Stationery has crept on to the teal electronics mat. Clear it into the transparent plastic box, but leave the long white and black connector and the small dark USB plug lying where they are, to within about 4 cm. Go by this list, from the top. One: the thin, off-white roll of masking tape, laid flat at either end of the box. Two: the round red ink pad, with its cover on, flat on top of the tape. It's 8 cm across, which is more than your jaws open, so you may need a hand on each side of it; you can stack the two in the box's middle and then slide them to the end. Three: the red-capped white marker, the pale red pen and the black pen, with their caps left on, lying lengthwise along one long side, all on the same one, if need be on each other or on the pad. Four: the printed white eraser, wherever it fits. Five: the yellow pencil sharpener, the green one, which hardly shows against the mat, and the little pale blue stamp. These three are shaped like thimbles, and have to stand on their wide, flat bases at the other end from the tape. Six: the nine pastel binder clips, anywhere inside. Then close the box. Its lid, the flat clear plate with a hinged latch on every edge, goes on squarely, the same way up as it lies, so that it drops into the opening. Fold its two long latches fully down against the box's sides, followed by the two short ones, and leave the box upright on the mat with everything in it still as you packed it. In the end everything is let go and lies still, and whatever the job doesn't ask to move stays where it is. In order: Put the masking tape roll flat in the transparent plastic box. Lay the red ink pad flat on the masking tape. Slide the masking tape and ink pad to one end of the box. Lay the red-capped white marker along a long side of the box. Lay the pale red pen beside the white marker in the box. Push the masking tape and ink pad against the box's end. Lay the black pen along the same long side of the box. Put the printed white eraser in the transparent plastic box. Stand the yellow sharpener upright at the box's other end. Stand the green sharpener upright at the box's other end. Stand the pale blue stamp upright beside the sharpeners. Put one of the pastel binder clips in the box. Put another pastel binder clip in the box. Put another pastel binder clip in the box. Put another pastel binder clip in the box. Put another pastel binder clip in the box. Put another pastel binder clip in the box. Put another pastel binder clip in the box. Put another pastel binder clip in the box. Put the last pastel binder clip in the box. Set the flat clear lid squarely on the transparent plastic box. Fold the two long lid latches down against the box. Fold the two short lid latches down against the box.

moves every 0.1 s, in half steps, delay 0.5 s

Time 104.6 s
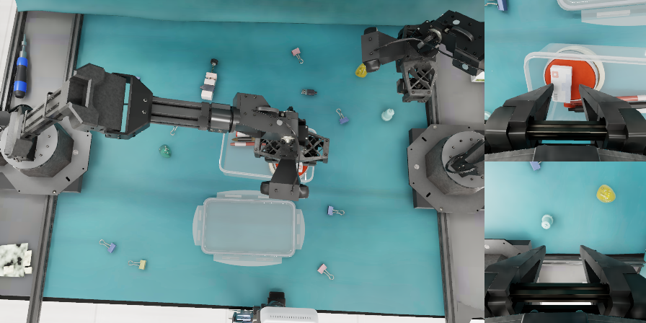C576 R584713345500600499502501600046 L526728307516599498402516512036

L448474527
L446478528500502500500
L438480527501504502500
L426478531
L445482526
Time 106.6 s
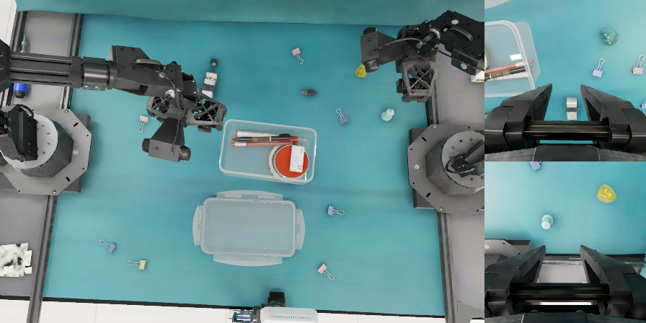C576 R584714347502600499502501600046 L469716323507600498403507524040

R471500542501498492500 L440500523500502507500
R476504538503498490500 L444500522500502507506
R478506537503500490500 L442502519500502507506
R475508536501498492500 L440502520500502507500
R476506531501498492500 L449502518502502506500
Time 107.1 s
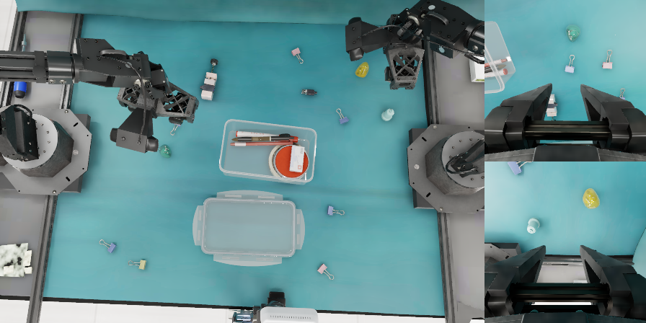C576 R579716356511599498503502600046 L455715327505600499404505526040

R479502526502498493500 L456504515500502507500
R484498519 L468506511499500506500
R488502511 L473506510
R492508506 L474504509499500506500
R494508505503500500500 L476504508499502506500
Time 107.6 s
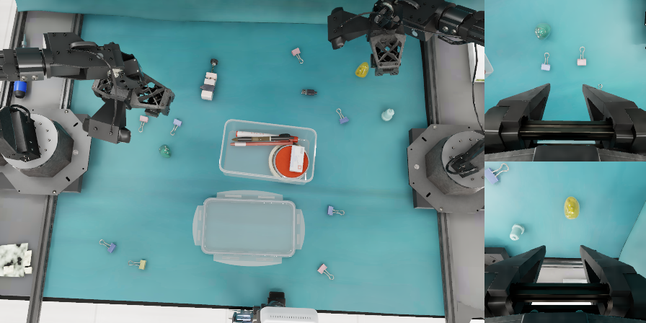C576 R575719364519598497503502600046 L443713331502600500404502528045

R494510502 L479504508
R496510501 L476508508499502506500
R497512500 L477506510500500507500
R499508498 L482506506499500506500
R498502497 L488506504
